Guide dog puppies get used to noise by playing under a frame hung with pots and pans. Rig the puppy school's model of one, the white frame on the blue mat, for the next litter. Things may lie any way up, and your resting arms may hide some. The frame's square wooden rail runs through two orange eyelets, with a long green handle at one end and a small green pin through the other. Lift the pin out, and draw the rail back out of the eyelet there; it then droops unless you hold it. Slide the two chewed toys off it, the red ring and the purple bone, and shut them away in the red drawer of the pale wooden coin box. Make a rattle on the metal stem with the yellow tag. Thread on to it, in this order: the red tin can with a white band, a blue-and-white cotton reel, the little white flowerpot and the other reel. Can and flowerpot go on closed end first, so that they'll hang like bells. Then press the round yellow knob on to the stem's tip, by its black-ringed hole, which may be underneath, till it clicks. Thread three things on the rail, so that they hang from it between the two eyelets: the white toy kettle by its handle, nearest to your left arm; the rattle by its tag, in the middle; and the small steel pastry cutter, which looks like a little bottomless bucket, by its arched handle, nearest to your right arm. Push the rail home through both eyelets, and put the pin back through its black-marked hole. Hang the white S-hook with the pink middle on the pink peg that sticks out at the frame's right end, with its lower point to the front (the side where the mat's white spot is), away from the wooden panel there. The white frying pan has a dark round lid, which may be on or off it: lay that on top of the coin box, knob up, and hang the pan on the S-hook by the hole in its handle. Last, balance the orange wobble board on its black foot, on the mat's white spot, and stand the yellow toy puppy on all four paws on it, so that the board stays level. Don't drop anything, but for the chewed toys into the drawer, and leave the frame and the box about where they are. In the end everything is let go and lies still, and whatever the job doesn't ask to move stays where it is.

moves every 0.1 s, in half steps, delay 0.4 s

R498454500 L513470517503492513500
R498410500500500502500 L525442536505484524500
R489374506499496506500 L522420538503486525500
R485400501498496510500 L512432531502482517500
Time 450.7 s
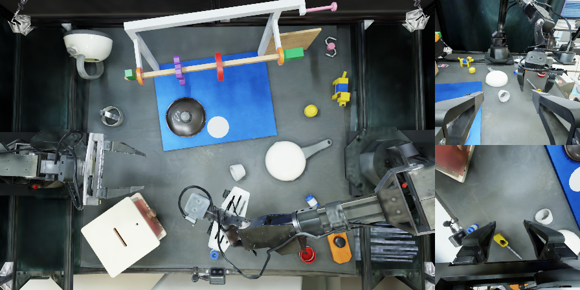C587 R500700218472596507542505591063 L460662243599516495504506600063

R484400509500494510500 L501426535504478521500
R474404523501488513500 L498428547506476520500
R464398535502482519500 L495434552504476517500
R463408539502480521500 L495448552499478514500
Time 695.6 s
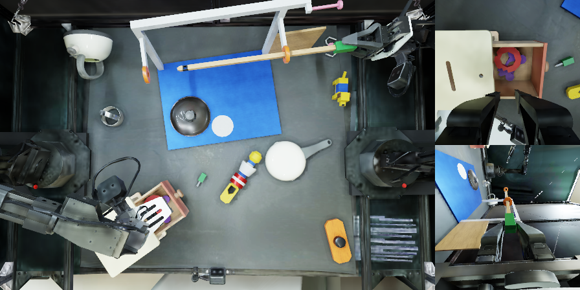C587 R565661317401499485501400501020 L459680215492600497420492441013

L519546543471492547500
L519550545469492547500
L517558545468492544500
L513566542466492544500
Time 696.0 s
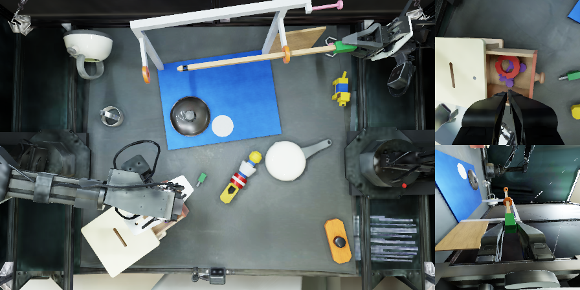C587 R565661317401499485501400501020 L464682223468593483428464441000

L502572527474494533500
L494570511482494525500
L490566498488496518500
L490552492491498514500
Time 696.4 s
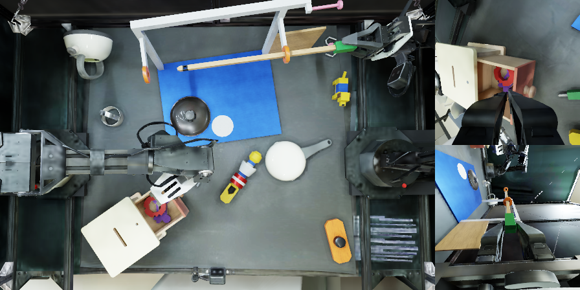C587 R565661317401499485501400501020 L467688232449579466440439447000

L486548489493498513500
L484546488495498511500
L482546488495498511500
L482542488495498511500
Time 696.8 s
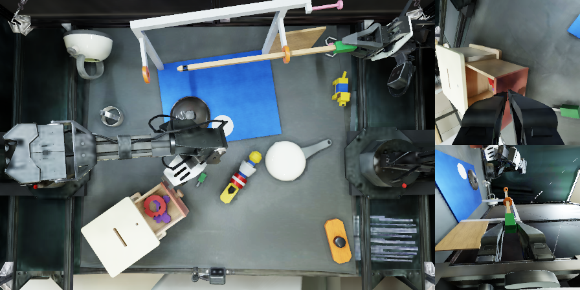C587 R565661317401499485501400501020 L468696235445573460445432451000

L482540488497498512500
L482542488497498514500
L482540488497498512500
L480540487497500512500
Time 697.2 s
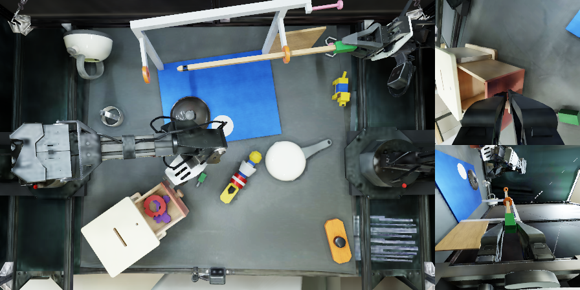C587 R565661317401499485501400501020 L467700234445573460445432451000

L482534488497500512500
L484526488495500511500
L484524488495500511500
L482524488497500512500
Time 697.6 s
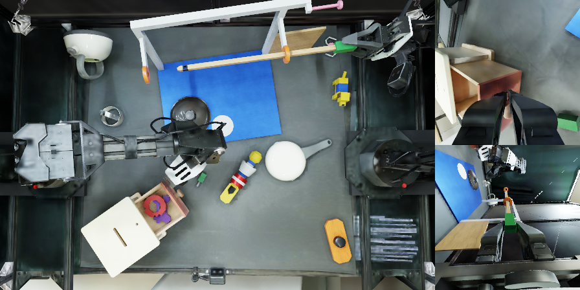C587 R565661317401499485501400501020 L467703234445573459446432451000

L485524486497498512500
L484522488497498512500
L484522488497498512500
L485522486495500511500
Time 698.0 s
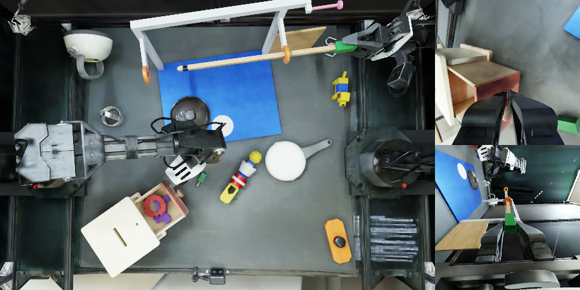C587 R565661317401499485501400501020 L467703234445573460445432451000

L484522488497500512500
L484522488497498512500
L484522488497498512500
L484522488497498512500
L484522488497498514500
L484522488497498512500
L484522488497498512500
L484522488497498512500
L484520488497498512500
L484522488495500511500
L485522486497500512500
L484522488497500512500
L484520488497498512500
L485522486497498512500
L484522488497498512500
L484522488497498512500
L485520486497500512500
L479520483497498512500
L476518480497498512500
L472518478497498512500
L473514474498500510500
L475510474496498507500
L475506474498498508500
L476506476496498507500
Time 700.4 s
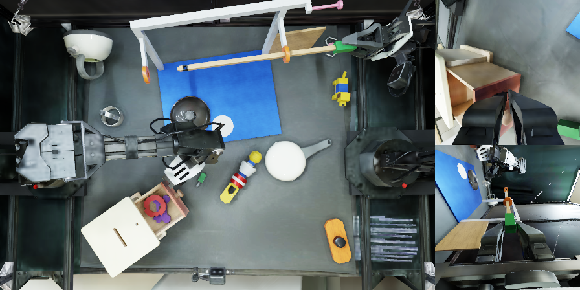C587 R565661317401499485501400501020 L465705234444572460446431451000

L476508476498500508500
L476510476498500508500
L473510474498498510500
L471510475498498510500
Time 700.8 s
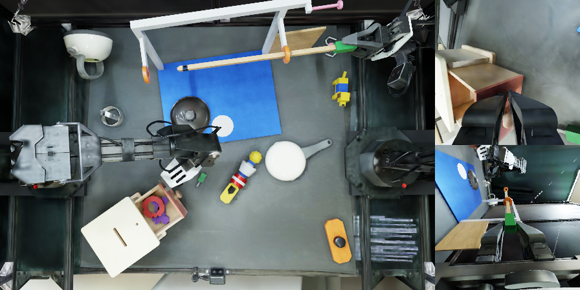C587 R565661317401499485501400501020 L463704232444572460446431451000

L473510476498498510500
L473510474498498510500
L475510476496498509500
L476510476496500507500
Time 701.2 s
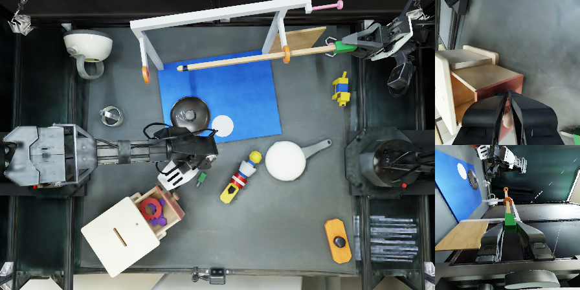C587 R565661317401499485501400501020 L461704230444572460446431451000

L474510478498498508500
L473510476498500510500
L471510475498500510500
L471512475498498510500
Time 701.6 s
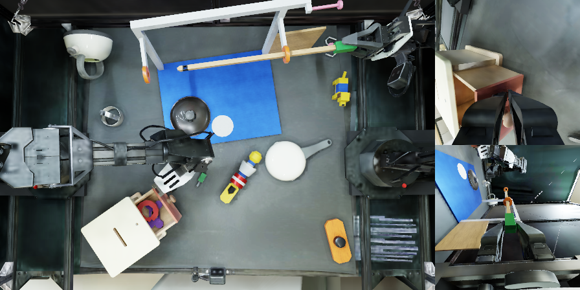C587 R565661317401499485501400501020 L459704229444572459447431451000

L471510475498498508500
L474510480498498510500
L474510478498498510500
L474512478498498510500
